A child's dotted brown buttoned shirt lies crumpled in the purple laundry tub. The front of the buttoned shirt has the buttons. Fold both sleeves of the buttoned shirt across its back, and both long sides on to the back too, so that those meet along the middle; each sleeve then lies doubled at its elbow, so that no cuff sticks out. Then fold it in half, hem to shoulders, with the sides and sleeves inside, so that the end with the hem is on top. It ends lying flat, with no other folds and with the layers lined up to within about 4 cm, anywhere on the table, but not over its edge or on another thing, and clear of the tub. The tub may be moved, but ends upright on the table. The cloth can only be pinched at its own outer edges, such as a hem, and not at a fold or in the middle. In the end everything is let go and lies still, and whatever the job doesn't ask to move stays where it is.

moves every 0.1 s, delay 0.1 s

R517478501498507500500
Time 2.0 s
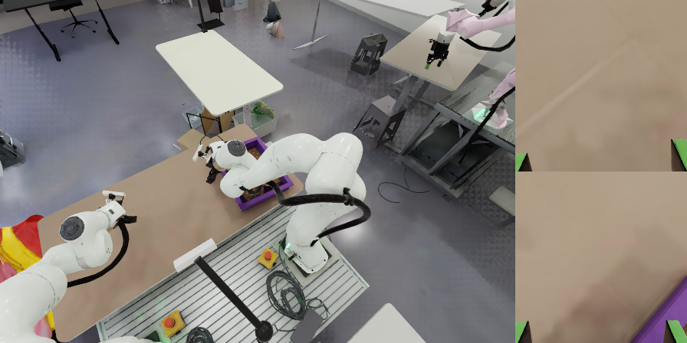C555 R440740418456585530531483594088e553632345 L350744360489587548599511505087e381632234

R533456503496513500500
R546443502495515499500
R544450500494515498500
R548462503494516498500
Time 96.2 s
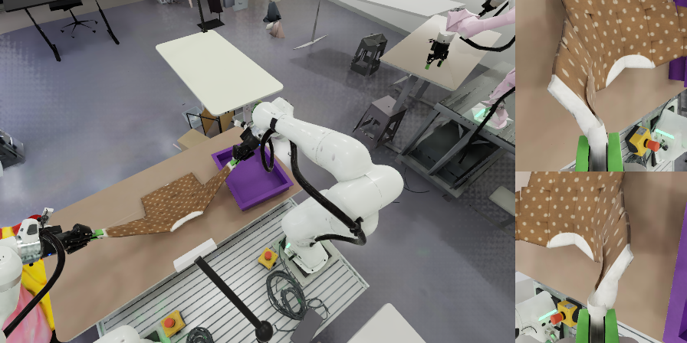C555 R468705410434567467557574535011e568636330 L353706331556567550553425541012e393636210

R477414542495506511490 L469414537509495493490
R471415550495506511490 L464415544508495493490
R470414554496505511490 L461413548508495492490
R466414560496505510490 L456413553509495492490
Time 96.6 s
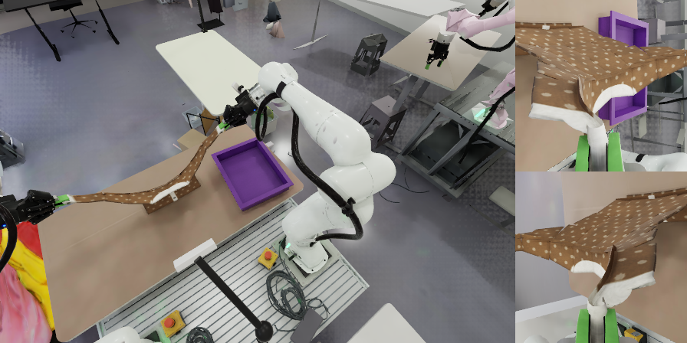C555 R458667429420552471546585526011e563633341 L339668347557552564541415534012e385634218

R463414564496505510490 L453414557509495493490
R462451566496505511490 L452450559508495493490
R462488566496506511490 L452486558508495493490
R462508566496506511490 L451507558509494492490
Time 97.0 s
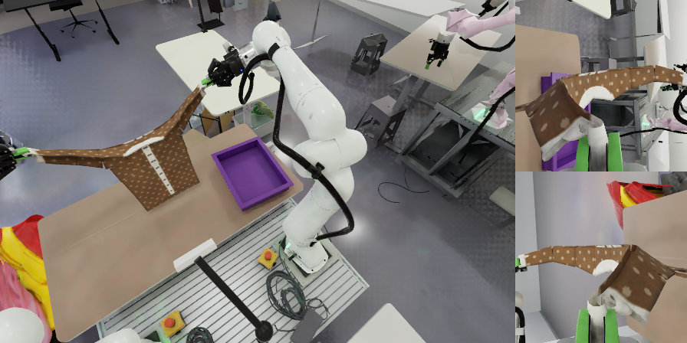C555 R443639456410537476533593517011e548633362 L320641371555537575528407525012e370633240

R462499564497506511490 L453498558510494493490
R461495563498505510490 L454494558509495495490
R461499565498504508490 L452499558507496496490
R465499556498503506490 L459500551505497497490
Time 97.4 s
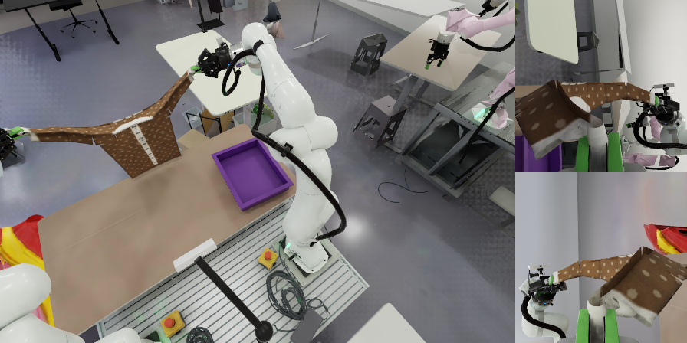C555 R427641483404521483519598511011e533641382 L300641396551521583517402514012e357641262

R470498546498502504490 L467497543503498497490
R479507531 L476506530
R483518524 L481518523
R490535513 L490534512
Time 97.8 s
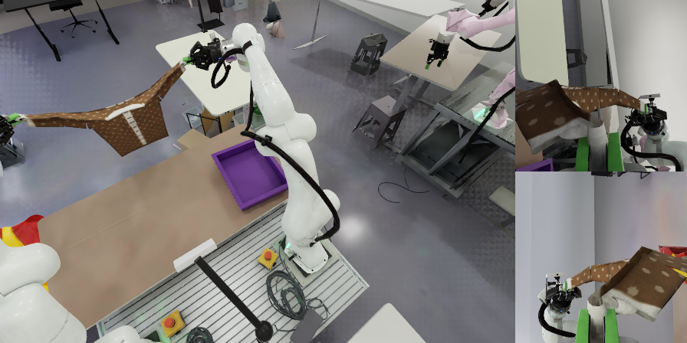C555 R416643501402515486514599508011e523654399 L288644412549516585513402511012e345654277

R496542505 L496541504
R505547491501499499490 L505547491500501501490
R510546482502499498490 L511547483500501502490
R520527470501497497490 L520526470498503502490
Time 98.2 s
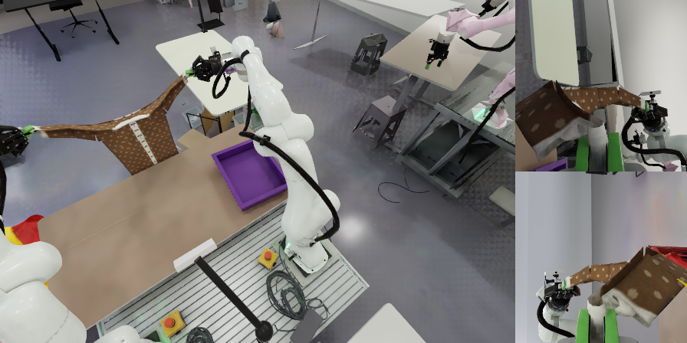C555 R416661502403516484515598509011e522655399 L288662413550517585514402511012e345655277

R525508463501496496490 L525507462497504502490
R535498451501493495490 L533497450497507503490
R541503443501491495490 L538504442496509502490
R543517440501491494490 L541517439494510503490
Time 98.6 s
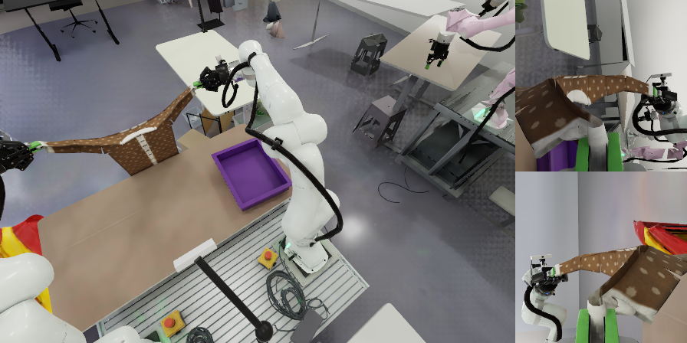C555 R427665484405522477520597512011e530643387 L299665395557522579518403514012e354643265

R542525442502492492490 L540524441494508505490
R540528441503492491490 L541528442493508506490
R540527441503492491490 L541527442493508506490
R541538441504492488490 L540536441491508508490
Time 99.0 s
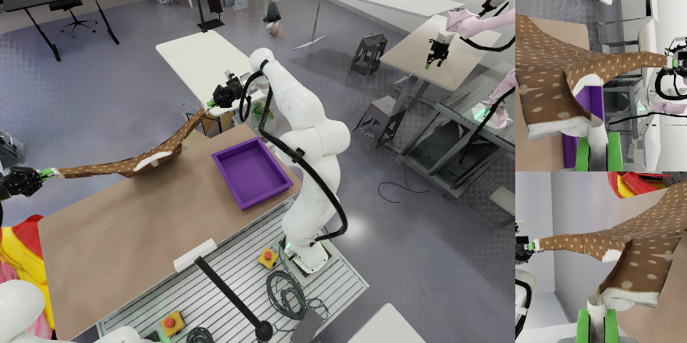C555 R445674459412533466528594518011e543635370 L317675370564534569527406521012e365635248

R540549441505492486490 L541548442489507509490
R537554444505493486490 L541554445489506510490
R535553446505494486490 L539552448489506510490
R532554451506495486490 L535554453489505510490
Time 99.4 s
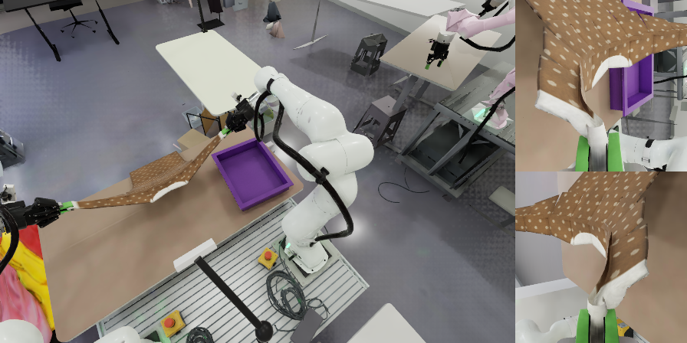C555 R461694434425552459543586528011e554632354 L334694345566552555542415531012e376632230

R528555454506496487490 L532556458490505510490
R522554458505497489490 L531554466491503509490
R518550461505498490490 L530550470492502508490
R509543465505500491490 L530544479494501508490
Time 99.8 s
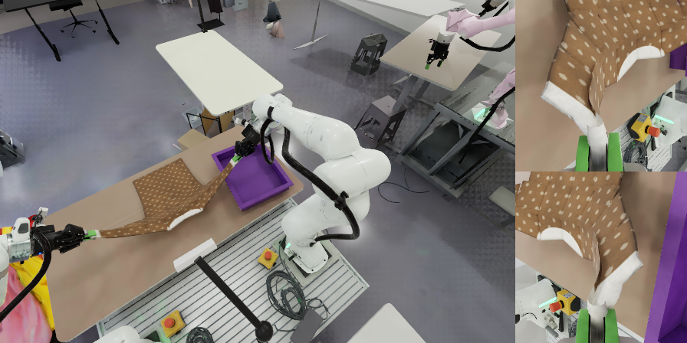C555 R472717414438567459556574537011e562633340 L348717328561567542555426539012e386633218

R504540466505501493490 L530540484495500507490
R501533473504500495490 L524532490497499505490
R501526479503500496490 L519526491497499504490
R500514489 L511515495498500503490
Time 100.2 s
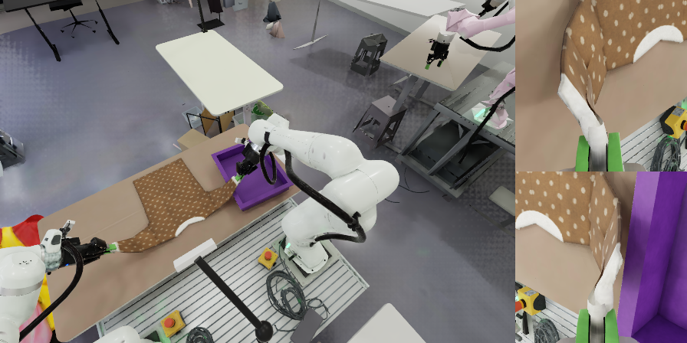C555 R474732401445575463563566542011e567635331 L359732322555575537561434544012e393636211

R500509492 L507509498
R500503497 L501503500
hold
hold
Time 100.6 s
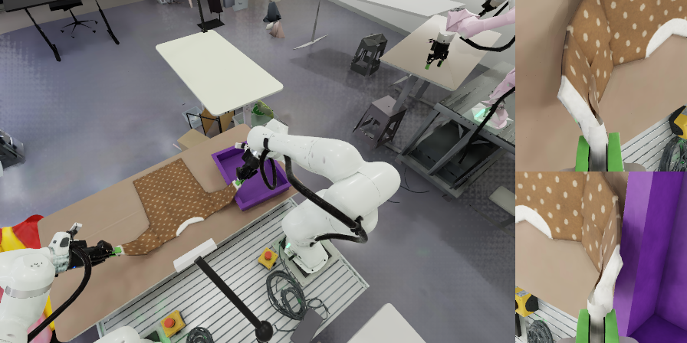C555 R474736398446576464563565542011e567635330 L362736321554577536562436545012e394636210

hold
hold
R477493511502499493490 L494505505501500499490
R454486521503497486490 L488510510502500497490
R438482526503495482490 L484514512503500496490
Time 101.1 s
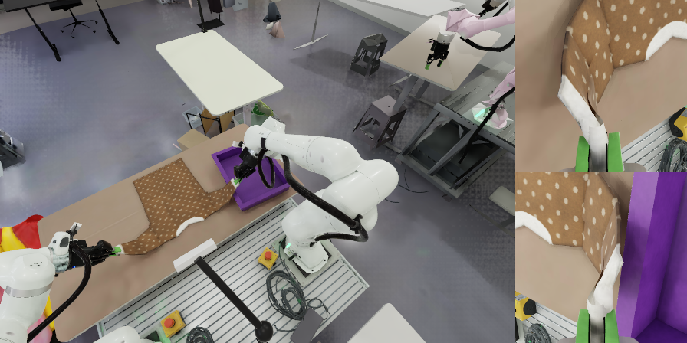C555 R468734401451580465567560544011e564635333 L361737322554576537561435544012e392635212

R444485528503496484490 L485513512503500496490
R456483505505496480490 L486511511503500496490
R457481478507496474490 L486511511503501496490
R454488465510498472490 L485512512503501496490
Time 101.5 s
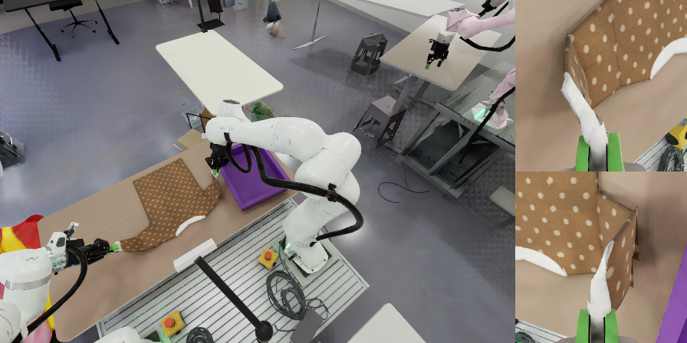C555 R446727405478592469577536552011e545632350 L354742327558571540558429541012e384632223

R453497472511500474490 L486511512503500496490
R454510476514500476490 L486511511503500496490
R453513473517500477490 L486511511503500496490
R457520472520499480490 L485512512503500496490
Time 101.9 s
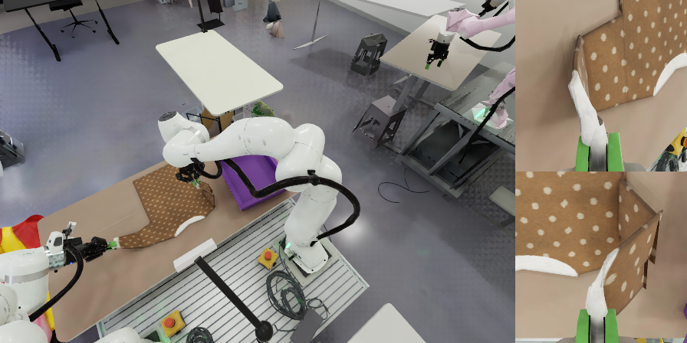C555 R426728391514598487583495556011e527636359 L349748331562566543554425538012e376632234

R460525477521498482490 L486512512503501496490
R465533483523497484490 L492506507502501497490
R468535483524496485490 L497501502
R474535487522495488490 L501497499
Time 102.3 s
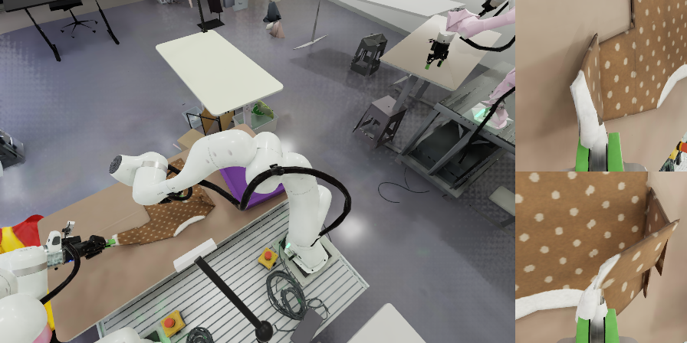C555 R410740380539590519574457551011e501650364 L344752335565562544550421536012e369633244

R478534491521494489490 L501499499
R485530497518494491490 L500500499
R489527496515494492490
R495514500508497496490
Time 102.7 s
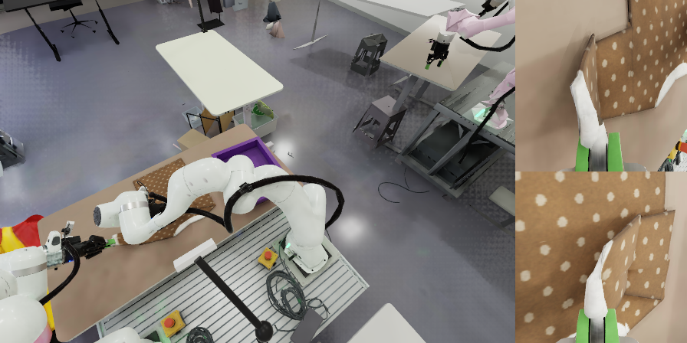C555 R403755375548574548561433542011e483667356 L344751335565561544550421535012e370633243

R498502503
R500495505
R502498503
R502502501
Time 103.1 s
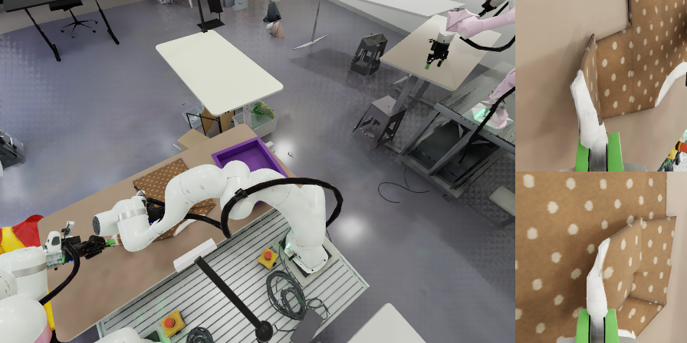C555 R401757375548571552560430540011e480671354 L344751335565561544550421535012e370633243

R501501501
hold
hold
R500500501500500499525
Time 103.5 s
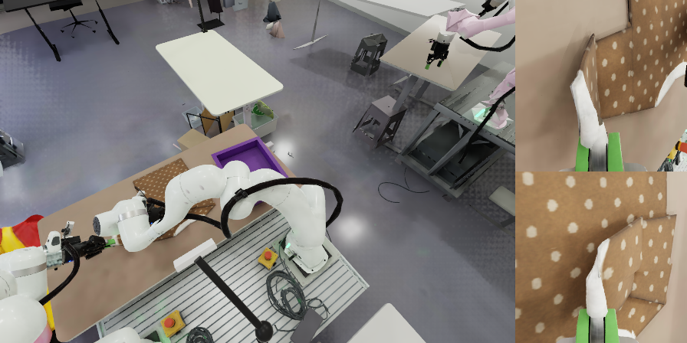C555 R402757375549570552559430540011e480671354 L344751335565561544550421535012e370633243

R499499500500500499525
R498498499500500500523
R498498498500500500514
R502484503498500502505
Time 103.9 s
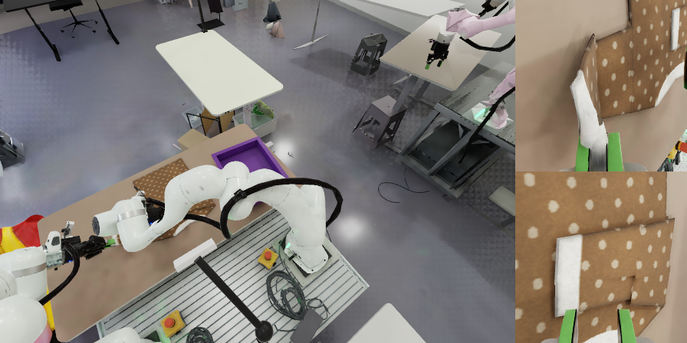C555 R401757375549570551559430540033e481670354 L344751335565561544550421535012e370633243

R505471508495500505500
R518473522490500511500
R521490522491501510500
R531501533488500513500
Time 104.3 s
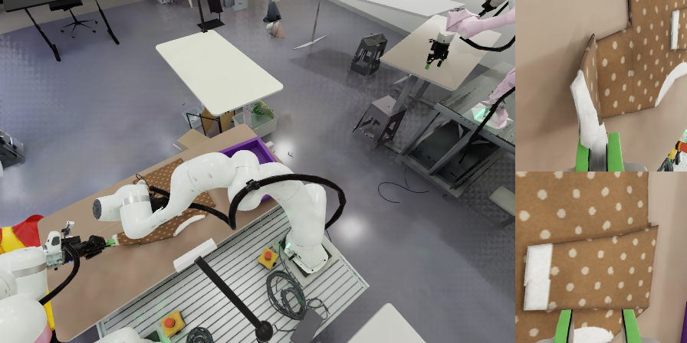C555 R404747381542579545566440545035e490659358 L344751335565561544550421535012e370633243

R517501517492499509500
R531492531489500514500 L511477508491503507490
R536492538484500518500 L523455515481506514490
R548491555481500522500 L533444526478506519490
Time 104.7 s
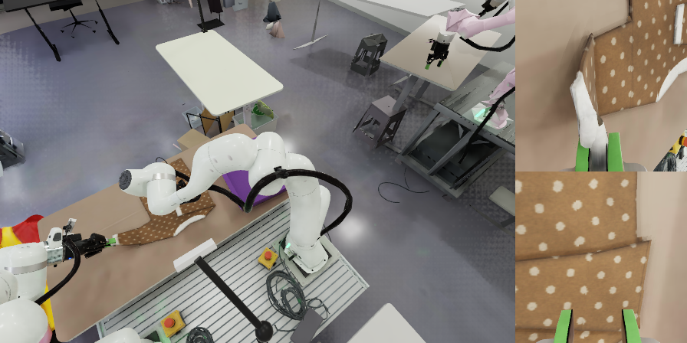C555 R414745392526591531575461553035e509644362 L347746337563569536556428540012e372633241

R548489554482500522500 L534460524478505518490
R540492543482500521500 L537477528478504518490
R541491547481499521500 L541476533478503519490
R542489551481499522500 L545484534480501521490
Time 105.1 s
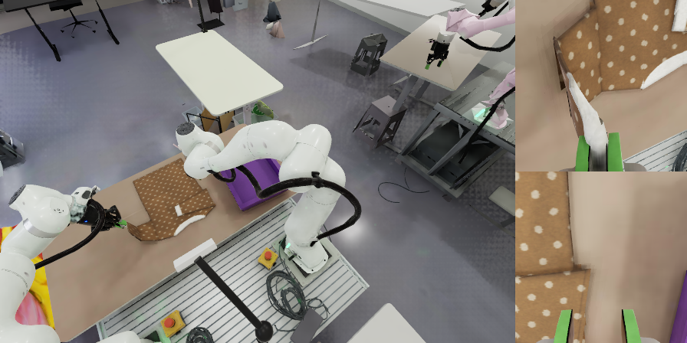C555 R433740416495600505582501557035e534633358 L364728347541591506576462553012e380632238

R540488548481500522500 L545493536482500522490
R539488547482500521500 L548504538485500523490
R539487548482499521500 L547509537486500524490
R538487551482499522500 L543520535489501526490
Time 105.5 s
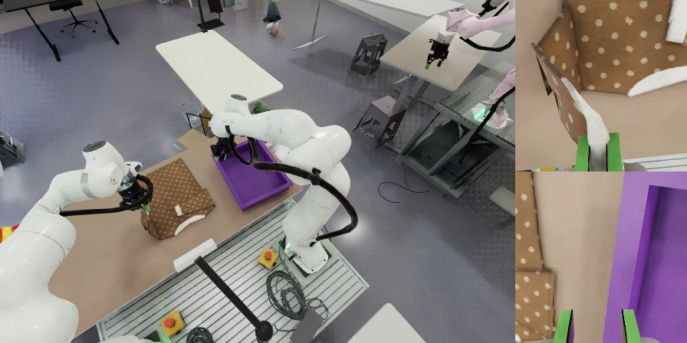C555 R452734437464591479575542551035e541633361 L385726361508598482582504558012e381635256

R538488552482499522500 L542527534491502527490
R520493530489499512500 L537535528493504527490
R502497507497499503500 L531538525494505527490
R489498492 L523537520496505524490
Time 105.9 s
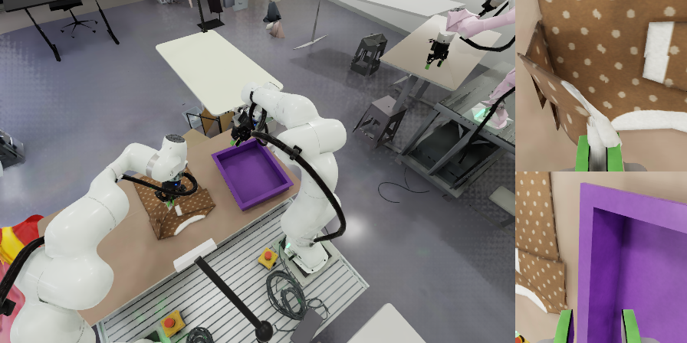C555 R465731454444574462562567540035e539636375 L401739373468590472574543551012e388648282

R498499497 L519535517496505521490
R506501502 L512530512496505517490
L510528510497505515490
R497499499 L506516505499502508490
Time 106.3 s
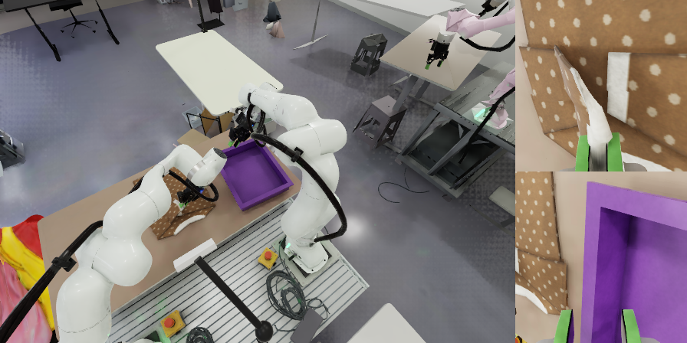C555 R464731453445575463563566541035e539636374 L409753379439574471561566543012e400665297

L502504502
L497496501
hold
L502504498
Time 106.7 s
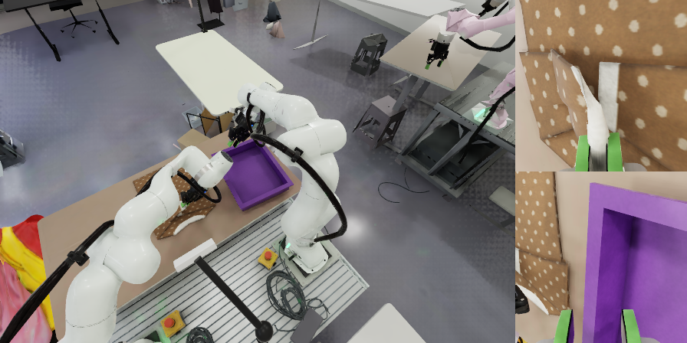C555 R464730453445575463563567541035e539636374 L409755380436571472558569542012e403669299

L501502500
hold
hold
hold
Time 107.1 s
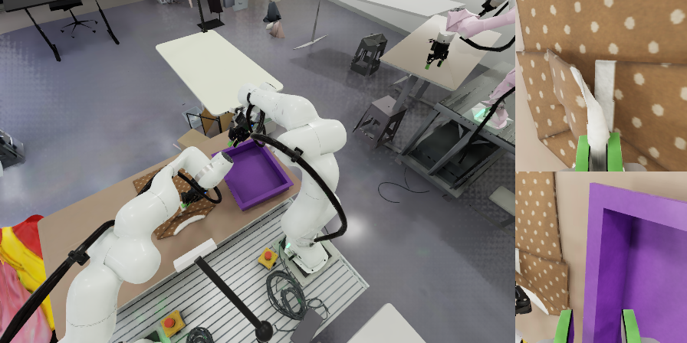C555 R464730453445575463563567541035e539636374 L410756380436571472559569542012e403670299

hold
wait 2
L501499500499500500523
L501499500499501500523
L502498501500500500523
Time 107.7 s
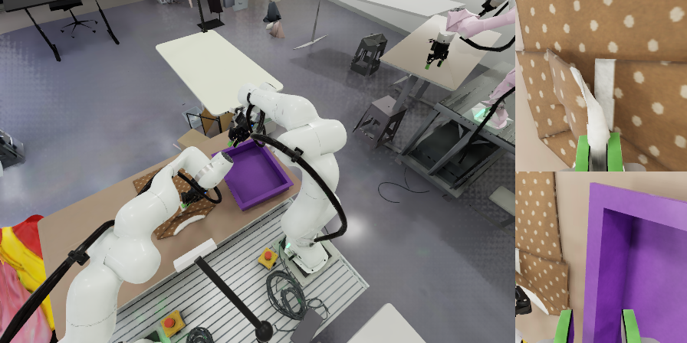C555 R464730453445575463563567541035e539636374 L410756380436571471559569541017e403670299

L502498501500500500513
L505487510501500498500
L508477518502500496500
L505484528508500487500
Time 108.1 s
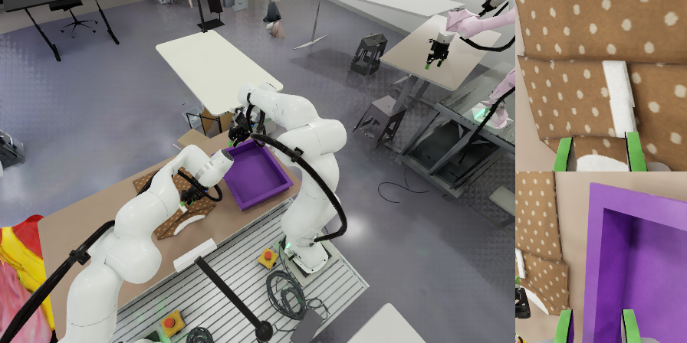C555 R464730453445575463563567541035e539636374 L411752383438573473560567543035e403669299

L499499533512500480500
L491508536514499476500
L491507537513500477500
L498508538514501478500
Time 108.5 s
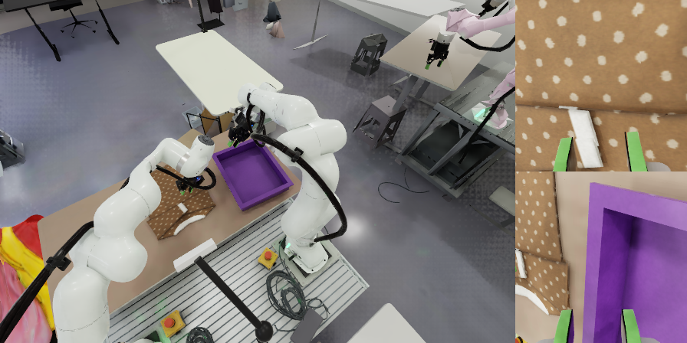C555 R464730453445575463563567541035e539636374 L410751398462592487575539553035e394664298

L499509537514500478500
L501510534511500481500
L505513531509500485500
L521521526504501493500
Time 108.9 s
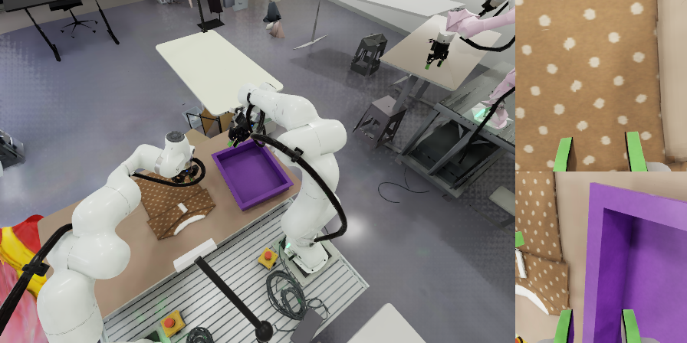C555 R464730453445575463563567541035e539636374 L410755414491599505582504558035e385663298

L527526522
L518515514
L503502506
L493494500
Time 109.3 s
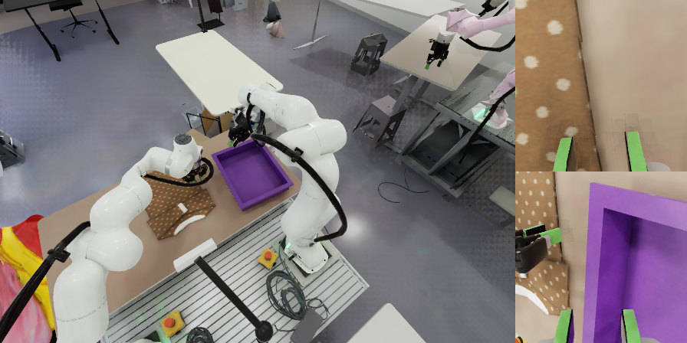C555 R464730453445575463563567541035e539636374 L418763421495600507582500557035e387672304

L498497498
L503502498
hold
hold
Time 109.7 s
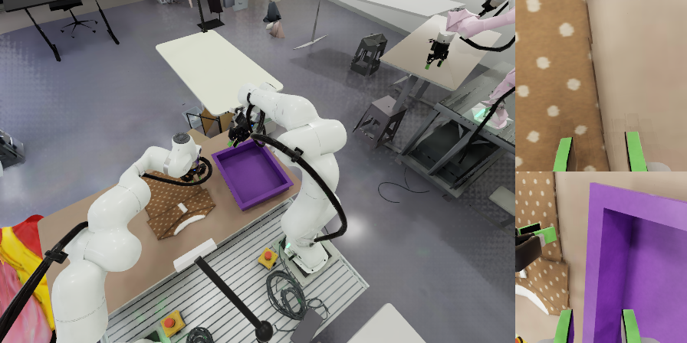C555 R464730453445575463563567541035e539636374 L417762421495600507582500557035e387671303

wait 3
L499502500
L497505500
L496507499
L498505499
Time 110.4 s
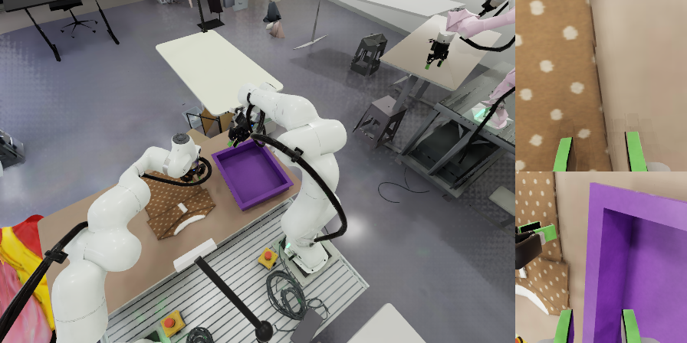C555 R464730453445575463563567541035e539636374 L416763421495600507582500557035e386671304

L499504500
L499505500
L499506500
L499507500
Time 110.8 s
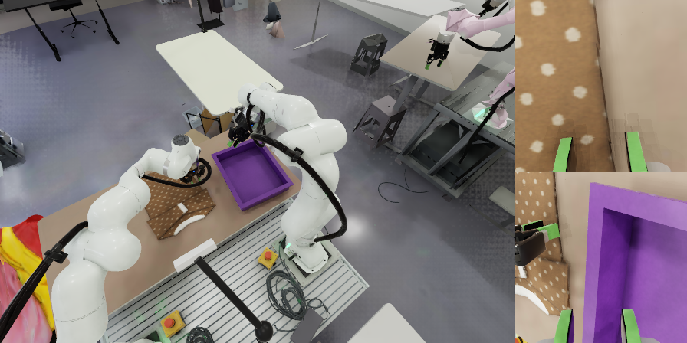C555 R464730453445575463563567541035e539636374 L416765421495600507582500557035e386671304

L500507500
L500506500
L500507501
L499507500
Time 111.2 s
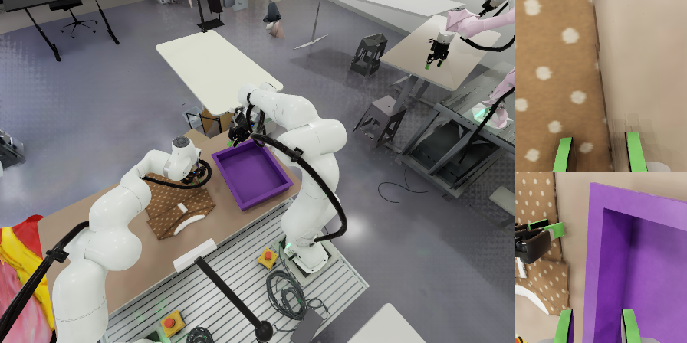C555 R464730453445575463563567541035e539636374 L416767420495600507582500557035e386672304

L499507500
L500500500
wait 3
L499499500
L499497500
L500497500500500500464
L500498499500500500465
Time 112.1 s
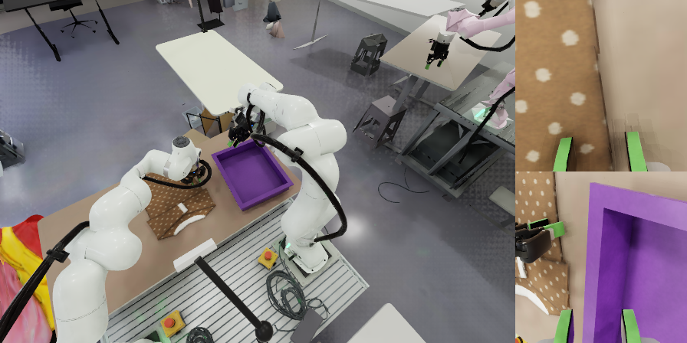C555 R464730453445575463563567541035e539636374 L416767421495600507582500557034e386672304

L500500499500500500468
L500500499500500500479
L500499500500500500488
L500499500500500500488
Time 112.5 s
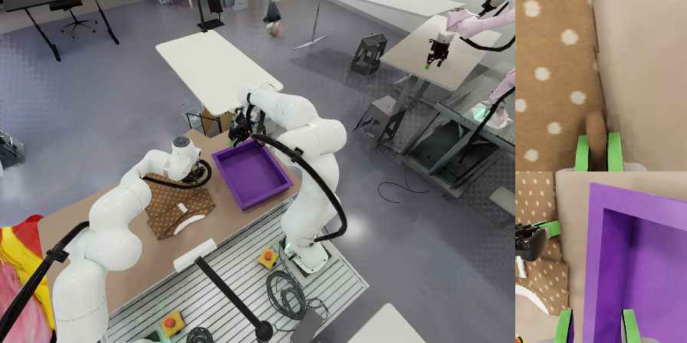C555 R464730453445575463563567541035e539636374 L416767421495600507582500557012e386671304

L500499500500500500488
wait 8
L492477494
L484453489
L473443481501500498490
L471454477502500496490
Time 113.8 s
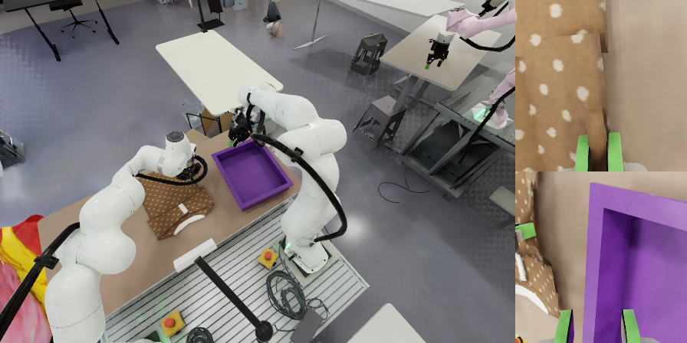C555 R464730453445575463563567541035e539636374 L411753418495600508582500557012e384665299

L466472474505501491490
L462474472508501488490
L458488468511500484490
L460502468513500482490
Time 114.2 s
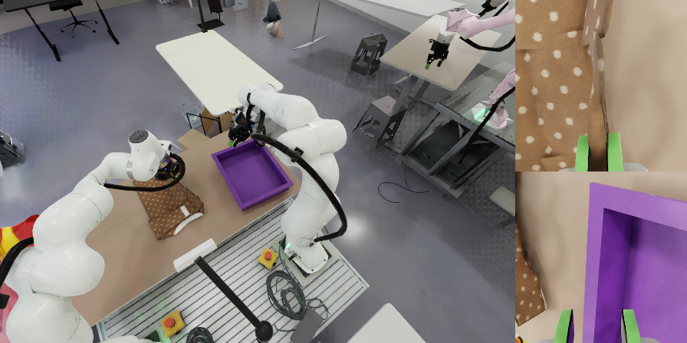C555 R464730453445575463563567541035e539636374 L396739408509598516581483556012e376648283

L476526479515500479490
L489536490516501479490
L503538500516501479490
L504534503516500479490
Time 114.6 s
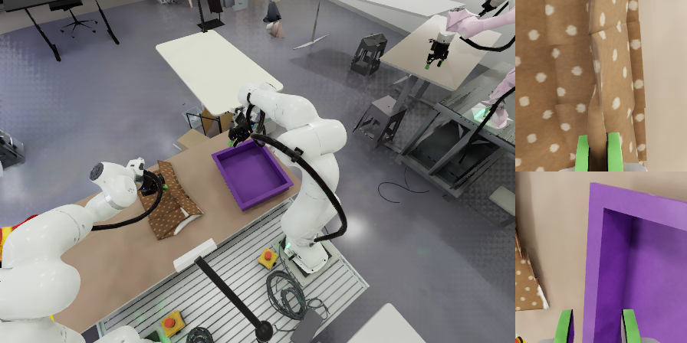C555 R464730453445575463563567541035e539636374 L386749400537586535571449550012e368642272

L505526505513500482490
L504523505511500486490
L503511504506500494490
L501502503
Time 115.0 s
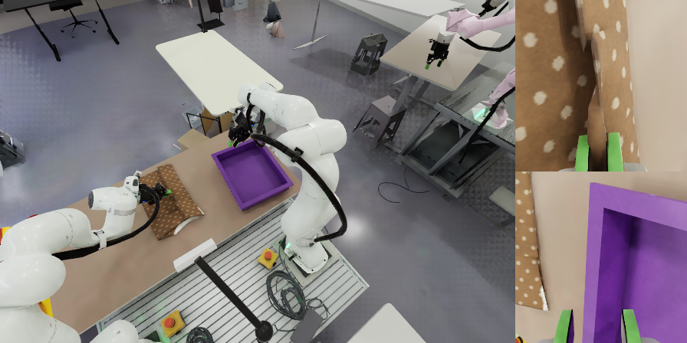C555 R464730453445575463563567541035e539636374 L388761401555568548556427540012e357648276

L502497500
hold
hold
hold
